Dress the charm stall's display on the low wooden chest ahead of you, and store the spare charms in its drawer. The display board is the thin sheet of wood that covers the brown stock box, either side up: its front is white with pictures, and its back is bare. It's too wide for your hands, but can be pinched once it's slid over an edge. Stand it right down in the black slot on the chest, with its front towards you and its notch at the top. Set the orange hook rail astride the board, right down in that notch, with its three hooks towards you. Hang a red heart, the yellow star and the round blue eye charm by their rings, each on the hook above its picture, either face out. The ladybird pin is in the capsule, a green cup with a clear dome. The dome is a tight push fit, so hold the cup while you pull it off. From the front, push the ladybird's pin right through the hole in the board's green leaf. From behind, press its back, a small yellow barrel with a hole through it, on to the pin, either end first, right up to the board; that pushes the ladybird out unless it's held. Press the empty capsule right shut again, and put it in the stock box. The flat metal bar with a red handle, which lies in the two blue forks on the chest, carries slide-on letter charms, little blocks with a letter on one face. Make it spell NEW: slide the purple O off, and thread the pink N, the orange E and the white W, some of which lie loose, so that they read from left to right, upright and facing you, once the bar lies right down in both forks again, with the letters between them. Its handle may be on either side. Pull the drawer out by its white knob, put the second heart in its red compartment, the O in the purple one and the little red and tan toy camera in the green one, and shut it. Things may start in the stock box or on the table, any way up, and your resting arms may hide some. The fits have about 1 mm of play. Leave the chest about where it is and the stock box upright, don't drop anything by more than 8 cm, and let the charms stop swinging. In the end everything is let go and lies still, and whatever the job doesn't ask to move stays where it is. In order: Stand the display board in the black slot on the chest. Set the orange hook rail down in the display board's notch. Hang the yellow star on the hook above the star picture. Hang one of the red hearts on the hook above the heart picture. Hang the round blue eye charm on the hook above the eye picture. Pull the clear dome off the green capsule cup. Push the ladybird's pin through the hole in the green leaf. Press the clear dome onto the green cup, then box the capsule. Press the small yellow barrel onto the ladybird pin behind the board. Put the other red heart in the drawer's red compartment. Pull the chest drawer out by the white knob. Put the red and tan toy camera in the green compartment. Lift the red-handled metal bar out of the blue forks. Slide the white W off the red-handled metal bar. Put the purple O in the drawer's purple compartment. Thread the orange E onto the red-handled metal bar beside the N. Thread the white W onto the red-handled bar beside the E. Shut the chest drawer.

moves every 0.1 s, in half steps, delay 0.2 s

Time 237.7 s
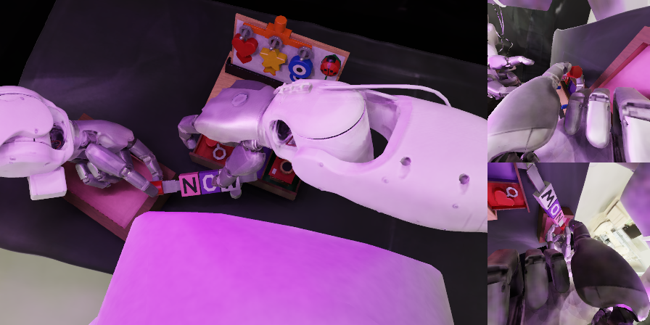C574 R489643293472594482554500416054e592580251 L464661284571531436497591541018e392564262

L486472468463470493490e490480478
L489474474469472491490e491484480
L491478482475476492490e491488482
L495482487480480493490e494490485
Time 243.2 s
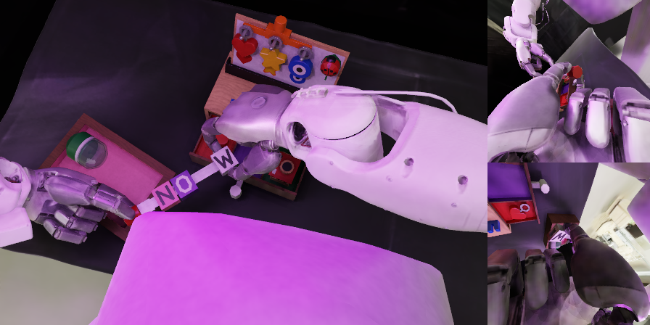C574 R496651297473594481551498414031e593582249 L460652275591500459501600501018e388558254

R510500506
R510500506
R512500505
R510500506
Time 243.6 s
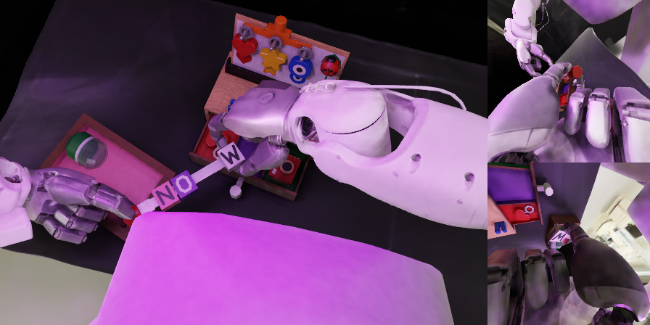C574 R499651298473594481551498414031e594582249 L460652275591500459501600501018e388558254

R510500506
R507500504
R507500502
R507500502
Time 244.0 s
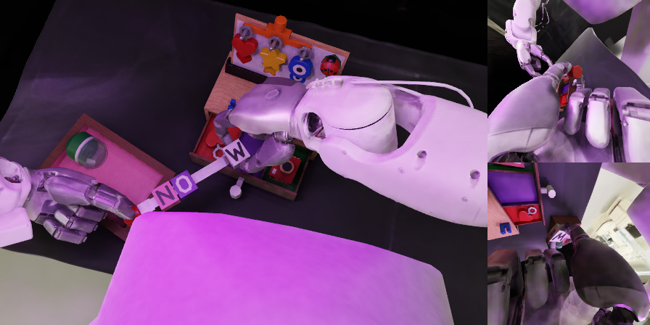C574 R500651299473594481551498414031e595582248 L460652275591500459501600501018e388558254

R507500504
R507502504
R507502502
R505500503
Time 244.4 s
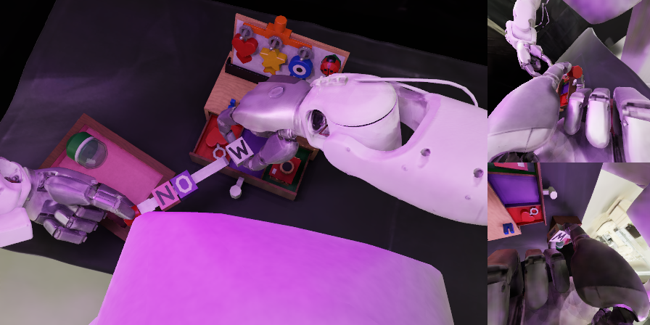C574 R502651300473594481551498414031e595582248 L460652275591500459501600501018e388558254

R505500503
R507500502
R507500504
R507500504
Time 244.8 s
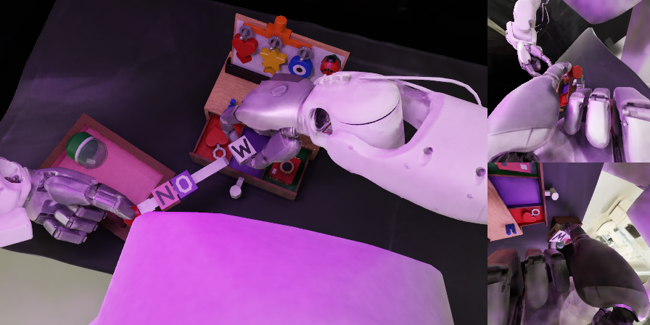C574 R503652300473594481551498414031e595582248 L460652275591500459501600501018e388558254

R505500503
hold
hold
hold
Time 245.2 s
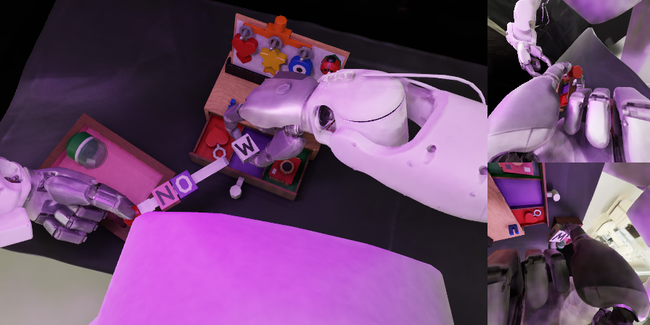C574 R504651301473594481551498414031e596582247 L460652275591500459501600501018e388558254

hold
R525516500500502500490e512502489
R589558495502512500490e540506461
R657602476504522499490e569508428
R690622441504526499490e579510402
R681614406502524501490e572510392
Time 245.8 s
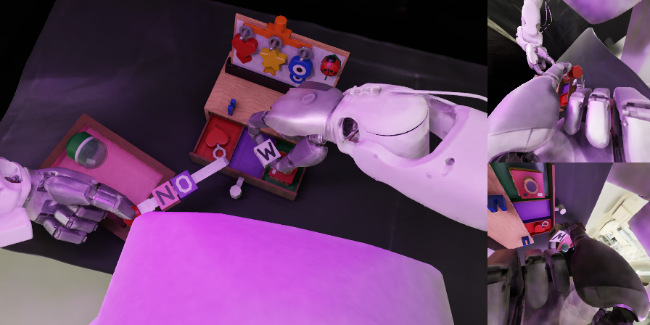C574 R522664299472595486544499410031e603583239 L460652275591500459501600501018e388558254

R641588396499520504490e554508400
R582552424499514504490e531504435
R528518471500506502490e510502475
R503502495
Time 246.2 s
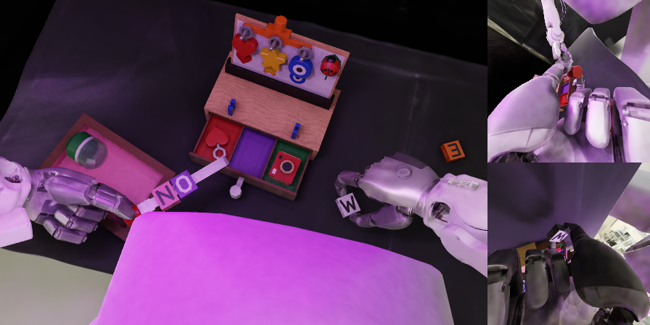C574 R552683280468594491531501405031e615584222 L460652275591500459501600501018e388558254

hold
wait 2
R500506500
R500512500
R500512500
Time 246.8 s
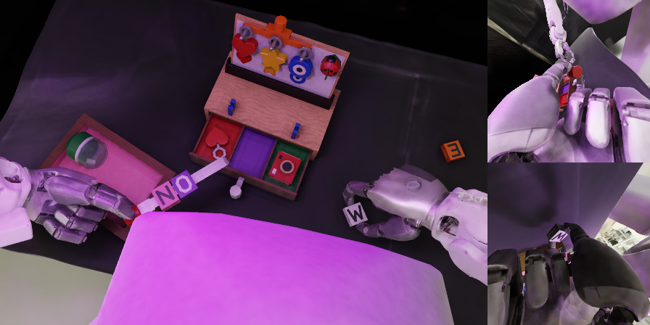C574 R552683280468594491530501405031e616585220 L460652275591500459501600501018e388558254

R500512500
R500510500
R500508500
R500508500
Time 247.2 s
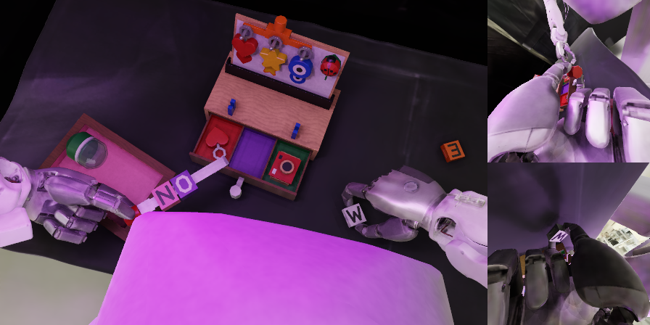C574 R552686280468594491530501405031e615586221 L460652275591500459501600501018e388558254

R500506498
R500506498
R500508500
R500508500
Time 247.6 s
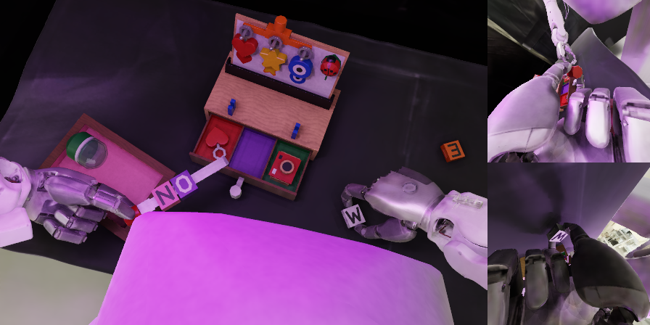C574 R552687279468594491530501405031e615586221 L460652275591500459501600501018e388558254

R500506500
R500506500
R498506500
R498506500
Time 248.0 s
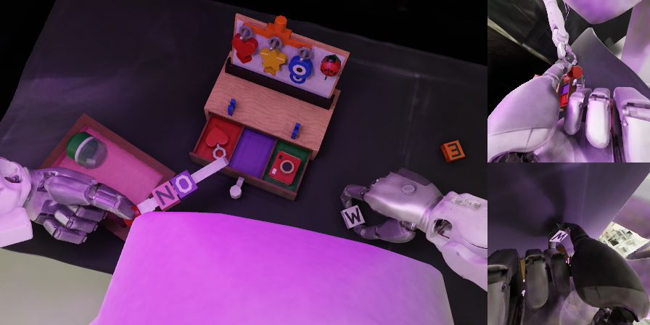C574 R553689279468594491530501405031e614587222 L460652275591500459501600501018e388558254

R500506500
R500506500
R500506500
R500504500
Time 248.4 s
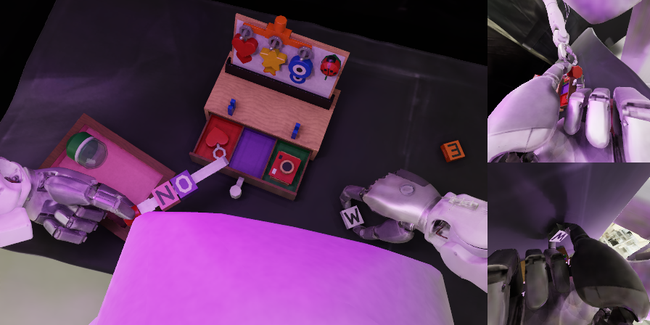C574 R552690279468594491530501405031e614588223 L460652275591500459501600501018e388558254

hold
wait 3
R498500500500500500521
R500500500500500500521
R500500500500500500518
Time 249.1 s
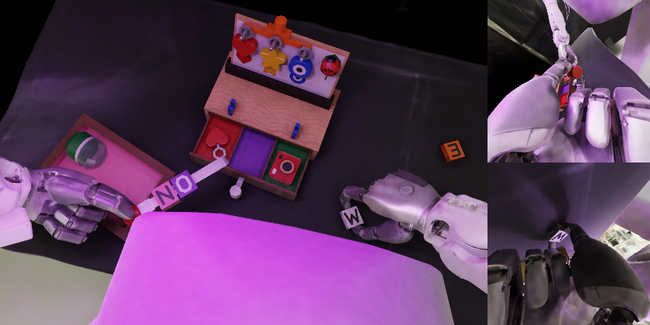C574 R552691279468594491530501405031e614588223 L460652275591500459501600501018e388558254

hold
hold
hold
hold
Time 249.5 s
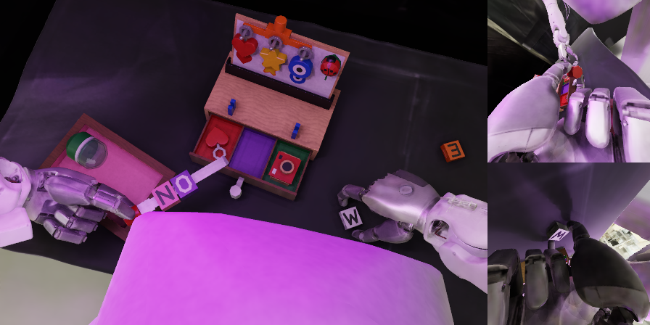C574 R552691279468594491530501405047e614587222 L460652275591500459501600501018e388558254

R511468503
R522434507
R518456506
R506490501
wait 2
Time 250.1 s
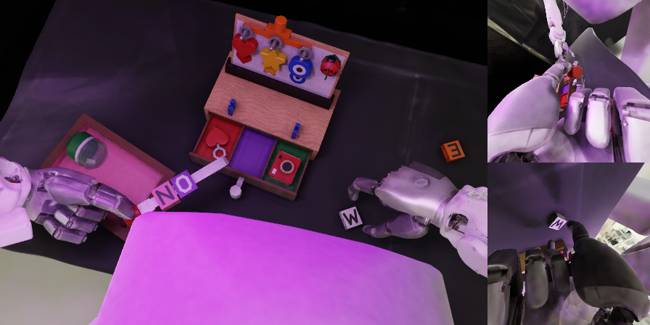C574 R555682280468594491530501405047e616584219 L460652275591500459501600501018e388558254

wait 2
R490492511e496498509
R460472539502500500500e489494530
R420446569505498497500e474486556
R382424580505494497500e461478577
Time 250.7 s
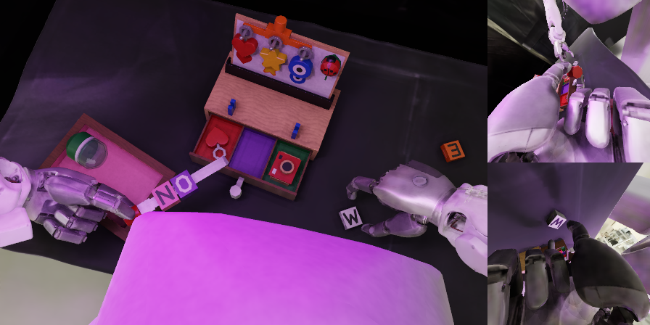C574 R553681282468594491530501405047e615583221 L460652275591500459501600501018e388558254

R349404574505492495500e446470589
R329396550504490493500e434464590
R323394518502484491500e422458587
R330404486501482487500e416456576
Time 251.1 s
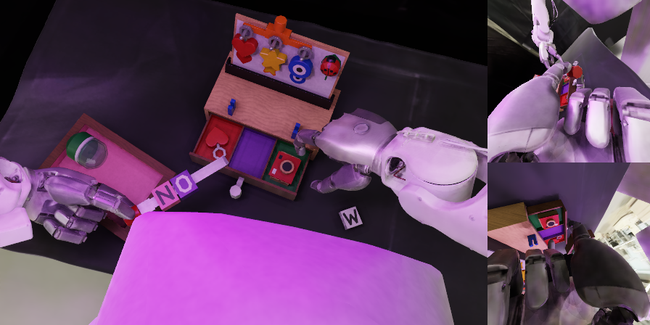C574 R521660299473596494534504406047e603577238 L460652275591500459501600501018e388558254

R346416461503482485500e415458564
R374434446503482485500e423464548
R412456450501484487500e440474531
R451474467500490492500e463484517
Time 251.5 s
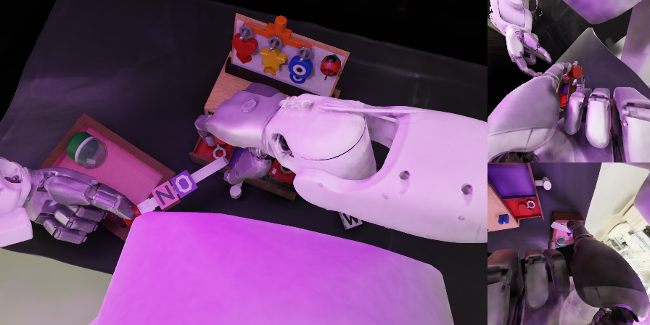C574 R489642292484598492547500411047e588569252 L460652275591500459501600501018e388558254

R483492488e487494505
hold
hold
hold
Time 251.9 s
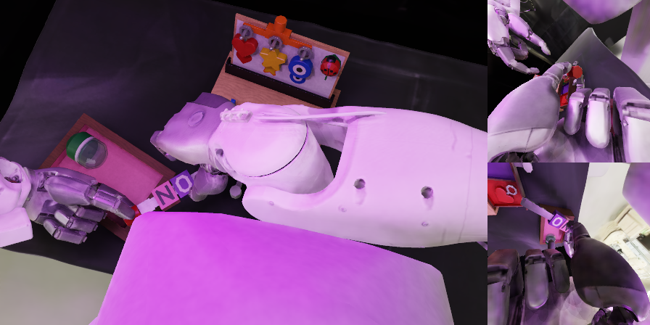C574 R482639288487599491550499414047e582567255 L460652275591500459501600501018e388558254

hold
R500510500
R498518499
R496520499499498502500
R496518499
R498516499
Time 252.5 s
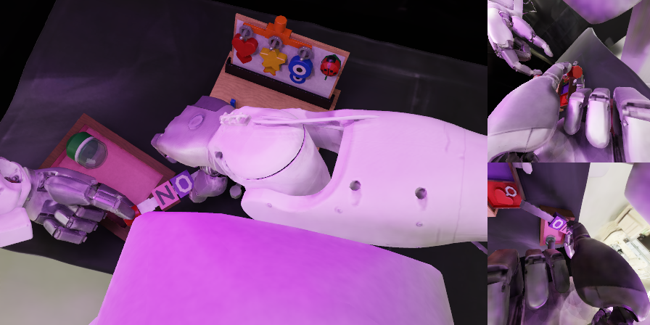C574 R482642288487599491551498414047e581568256 L460652275591500459501600501018e388558254

R498514499
R498510499
R498510500
R498510500499498502500e492492502
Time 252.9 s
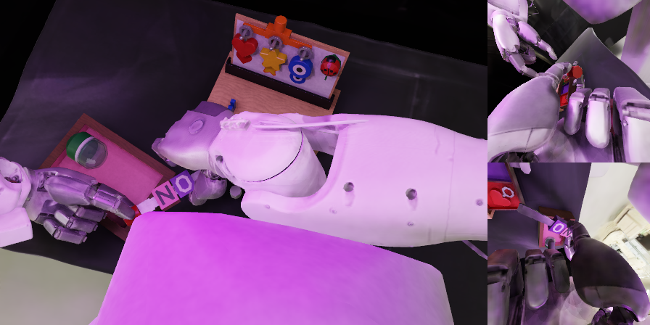C574 R481645288487599490551498414047e581570256 L460652275591500459501600501018e388558254

R498510499e492492502
R498508499
R498508499
R498506500
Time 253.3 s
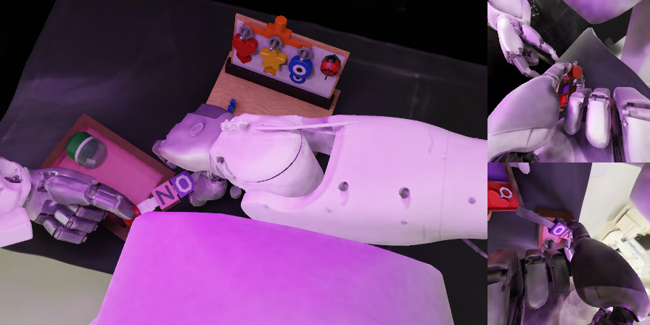C574 R481647288486598489552498414047e580569257 L460652275591500459501600501018e388558254

R500506500
R500506500
R498506500
R498506500
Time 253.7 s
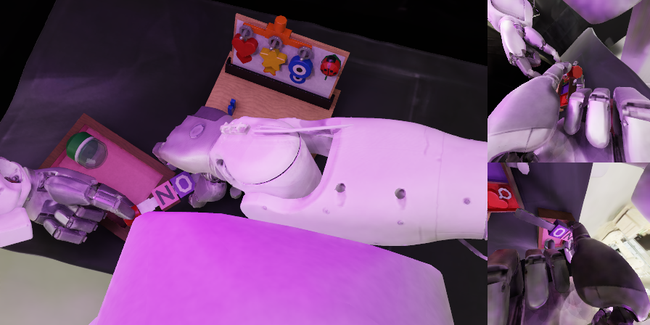C574 R481649287486598489552498415047e579570257 L460652275591500459501600501018e388558254

R498506500
R498506500
R498506499
R500506500
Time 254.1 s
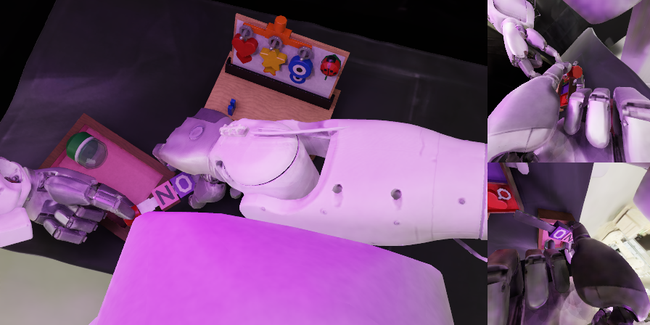C574 R481650287486598489552498415047e579571257 L460652275591500459501600501018e388558254

R500506500498498500500
R498506500e492492502
R498504499e492492502
hold
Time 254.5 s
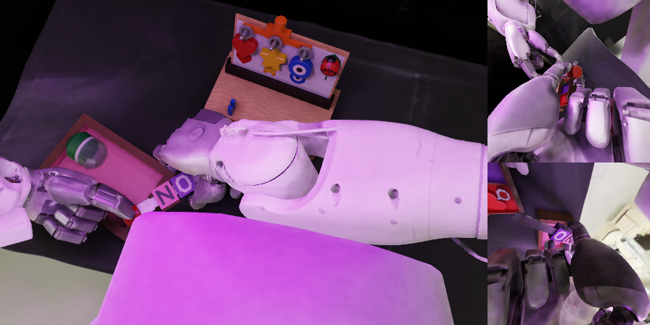C574 R481651287486598488552497415047e578571258 L460652275591500459501600501018e388558254

hold
hold
R500500500500500500460
R500500500500500500460
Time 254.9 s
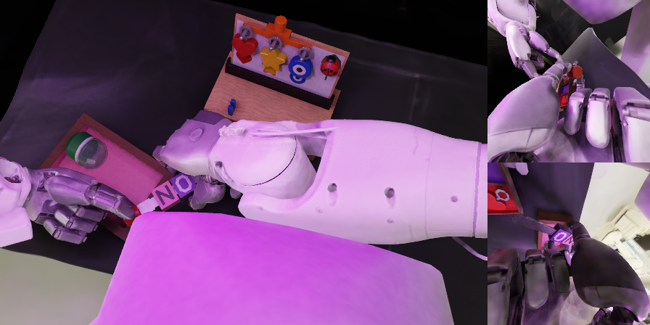C574 R480652287486598488553497415047e578571258 L460652275591500459501600501018e388558254

R500500500500500500471
R500500500500500500471
R500500500500500500471
hold
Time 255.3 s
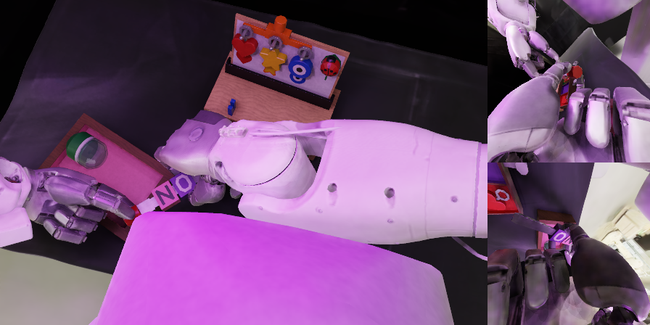C574 R480652287486598488553497415031e578570258 L460652275591500459501600501018e388558254

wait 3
R510500506
R522500513
R525500517
R522500513
R522500513
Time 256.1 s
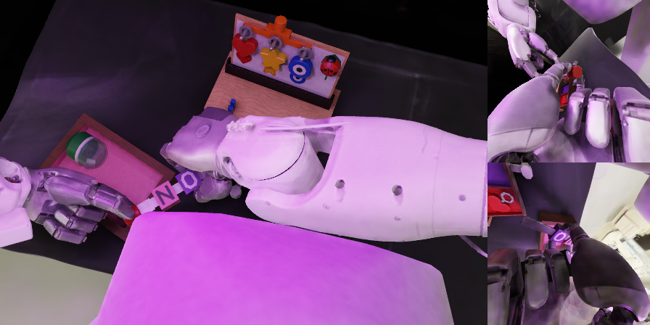C574 R484652289486598488553497415031e580570257 L460652275591500459501600501018e388558254

R524500515
R524500515
R524500515
R524500515
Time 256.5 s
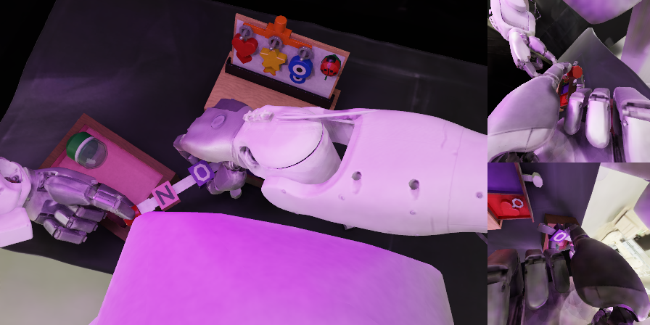C574 R488652292486598488553497415031e582570255 L460652275591500459501600501018e388558254

R524500515
R522500513
R519500512
R519500512
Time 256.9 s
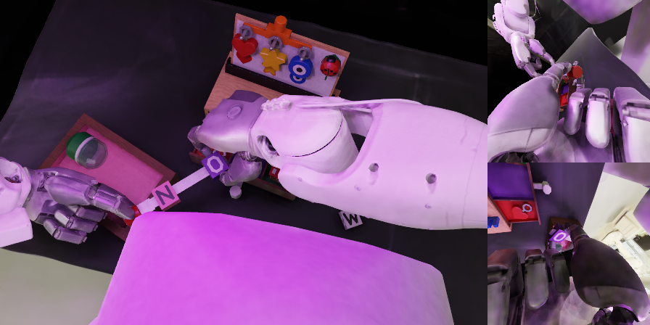C574 R493652295486598488552497415031e585569254 L460652275591500459501600501018e388558254

R517500510
R515500509
R514500507
R512502507
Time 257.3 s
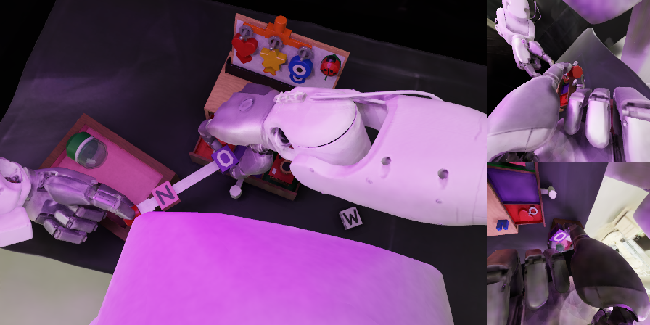C574 R497652297486598488552497415031e586569253 L460652275591500459501600501018e388558254

R512502507
R512500505
R510500506
R508500506
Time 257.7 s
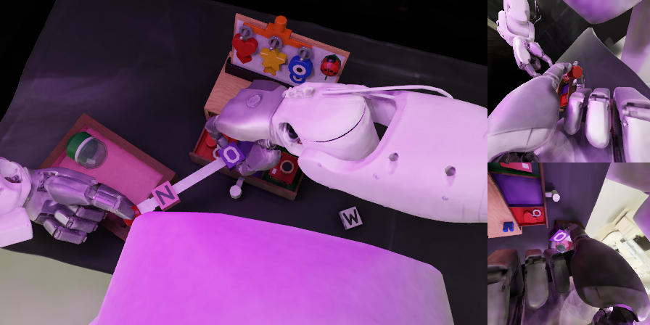C574 R499652298486598488552497415031e587569253 L460652275591500459501600501018e388558254

R507500504
R507500504
R507500504
R507500504
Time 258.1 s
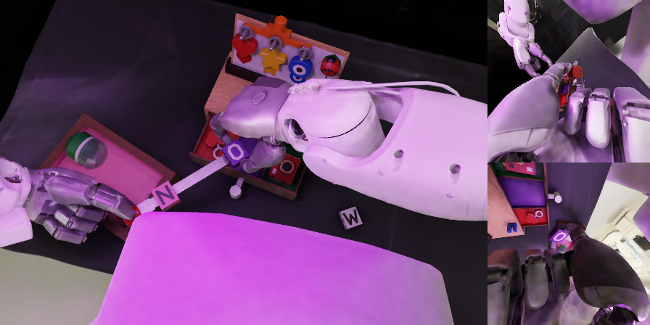C574 R500652299486598488552497415031e588569252 L460652275591500459501600501018e388558254

R507500504
R507500502
R507500502
R507500504
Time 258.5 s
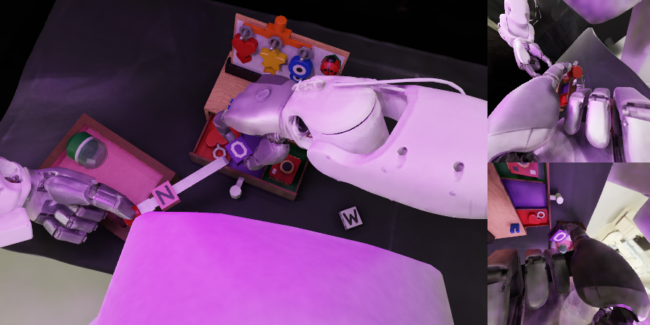C574 R501652300486598488552497415031e588569252 L460652275591500459501600501018e388558254

R507500504
R507500502
R507500502
R507500502
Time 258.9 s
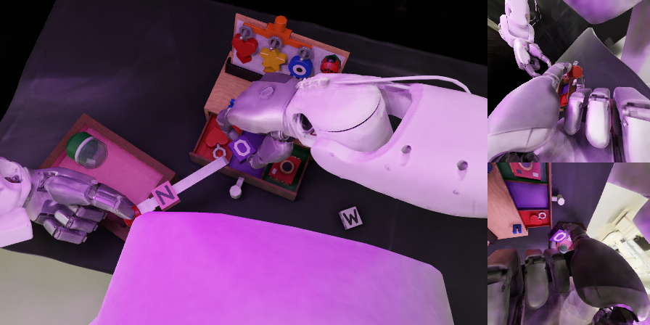C574 R503652301486598488552497415031e589569251 L460652275591500459501600501018e388558254

R505502503
R502502501
hold
hold
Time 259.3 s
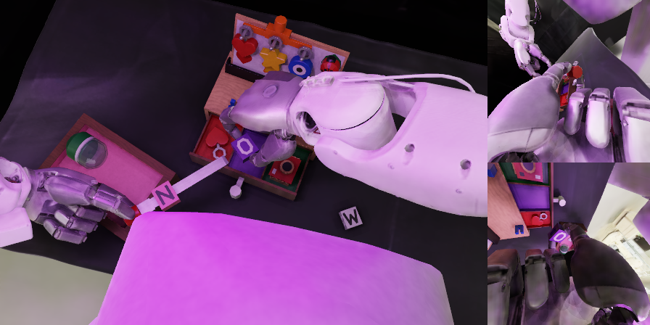C574 R504652301486598488552497415031e589569251 L460652275591500459501600501018e388558254

hold
R499506504502498501490e500512502
R496528517504494501490e500540508
R497556532505490503490e495572512
R503578530502488501490e494594508
R514590523501490498490e492596502
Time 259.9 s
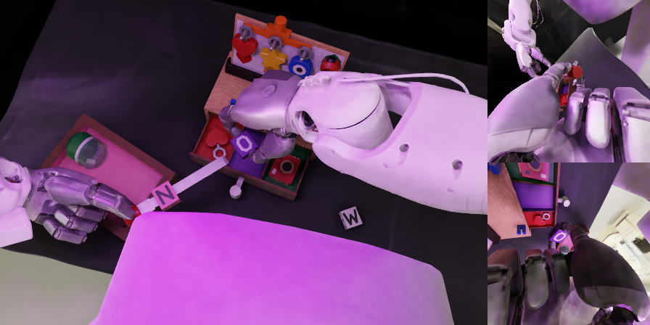C574 R503658306485598491556501417031e589578252 L460652275591500459501600501018e388558254

R520586514500494498490e493582496
R513558503498498499490e495552495
R504522501e497520497
hold
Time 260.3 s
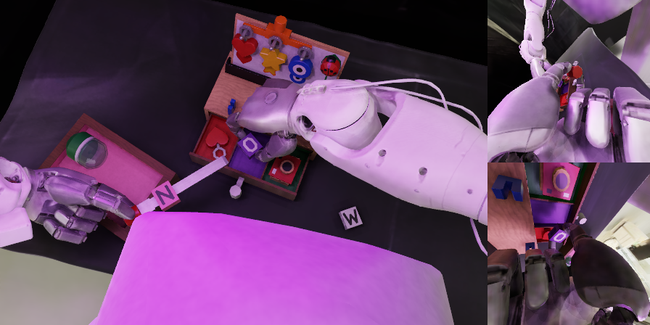C574 R507675309487599490560500420031e588593252 L460652275591500459501600501018e388558254

hold
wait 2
R500506500
R500512500
R500514498
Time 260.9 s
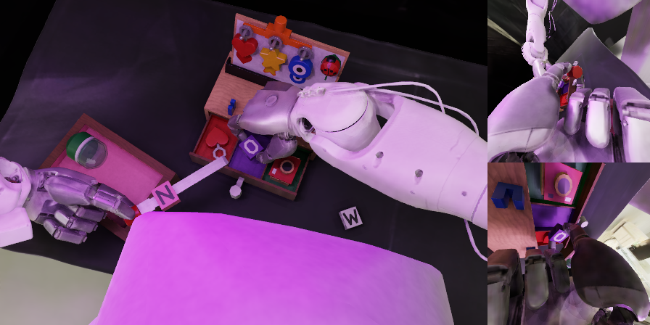C574 R507675309487599490560500420031e587595252 L460652275591500459501600501018e388558254

R500512500
R500510500
R500510500
R500508500
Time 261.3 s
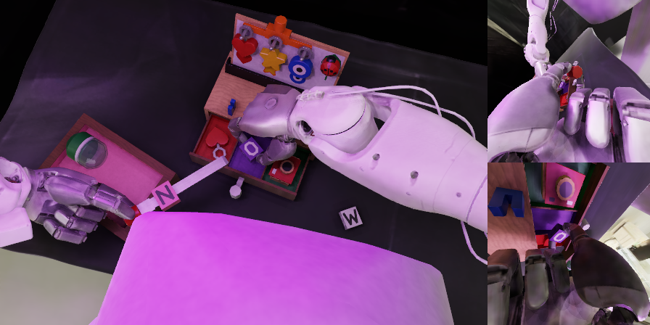C574 R507678309487599490560500420031e587596252 L460652275591500459501600501018e388558254

R500506500
R500506500
R500506500
R500506500
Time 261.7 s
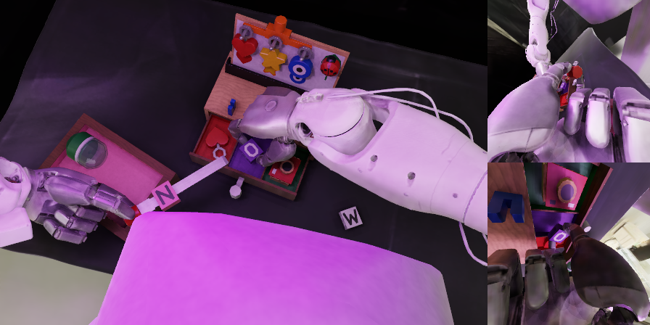C574 R507680309487599490560500420031e586597252 L460652275591500459501600501018e388558254

R500506500
R500506500
R500506500
R500508500
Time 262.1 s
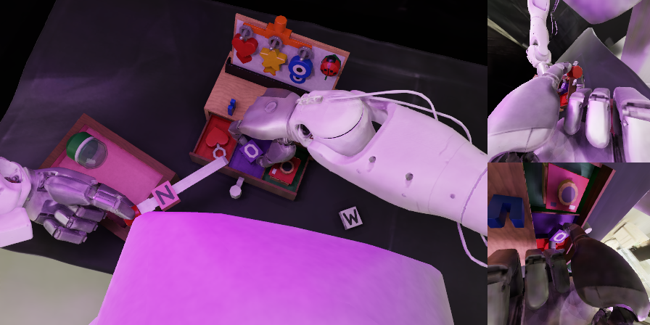C574 R507681309487599490560500420031e586598252 L460652275591500459501600501018e388558254

R500508500
R500506500
R500506500
R500504500
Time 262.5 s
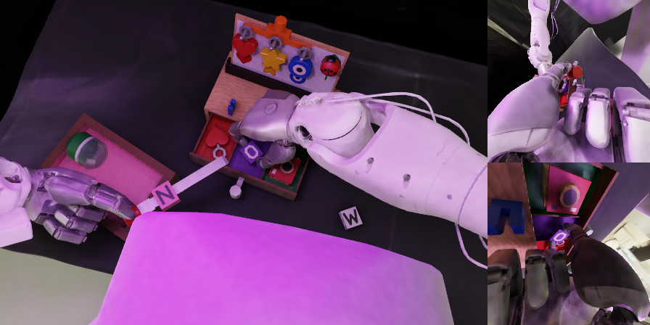C574 R507682309487599490560500420031e585598252 L460652275591500459501600501018e388558254

hold
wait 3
R500500500500498500521
R500500500500498500521
R498500500500500500517
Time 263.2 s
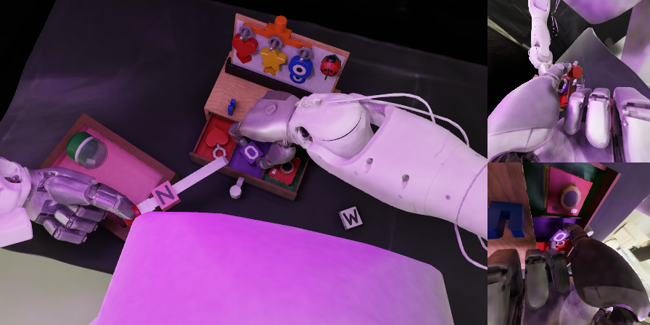C574 R507683309487599490561500421031e585599253 L460652275591500459501600501018e388558254

hold
hold
hold
hold
